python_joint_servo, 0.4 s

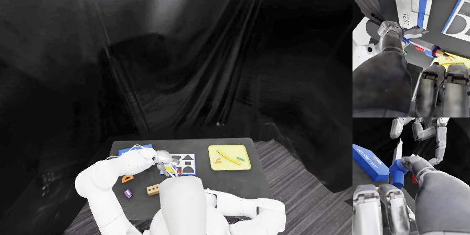R joints 40 -46 8 112 21 -22 17, 374 23 174, 44 83 35, -24 -26 93, 18, tips -42 -83 196, -42 -109 196, -22 -77 99, -3 -78 93, 16 -85 82. L joints 131 -24 -67 97 -62 -16 26, 423 59 211, -17 -22 -96, 73 -69 3, 81, tips -61 48 200, -62 142 198, -28 75 100, -8 77 94, 9 86 86. Camera -46 25 1231, 66 -2 -75, -7 -100 -3
right.servo_j([0.690, -0.805, 0.133, 1.959, 0.364, -0.380, 0.293])
right.gripper.move(0.018)
right.move_thumb(-0.042, -0.083, 0.196)
right.move_index(-0.042, -0.109, 0.196)
right.move_middle(-0.022, -0.077, 0.099)
right.move_ring(-0.003, -0.078, 0.093)
right.move_little(0.016, -0.085, 0.082)
left.servo_j([2.287, -0.422, -1.169, 1.694, -1.084, -0.273, 0.462])
left.gripper.move(0.081)
left.move_thumb(-0.061, 0.048, 0.200)
left.move_index(-0.062, 0.142, 0.198)
left.move_middle(-0.028, 0.075, 0.100)
left.move_ring(-0.008, 0.077, 0.094)
left.move_little(0.009, 0.086, 0.086)

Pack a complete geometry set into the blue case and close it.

right.gripper.move(0.000)
right.move_thumb(-0.043, -0.083, 0.196)
left.servo_j([2.230, -0.444, -1.131, 1.688, -1.136, -0.270, 0.421])
left.gripper.move(0.083)
left.move_thumb(-0.061, 0.049, 0.200)
left.move_index(-0.061, 0.141, 0.198)
